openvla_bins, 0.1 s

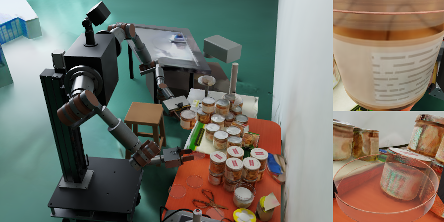R 129 236 1871, 99 -16 3, 8 33 -94, 71. L 103 32 1963, 45 64 -62, -89 25 -38, 71. Camera 1330, 0 -83 -56

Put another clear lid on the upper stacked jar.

128 129 127 127 128 128 242 128 128 128 128 128 128 204
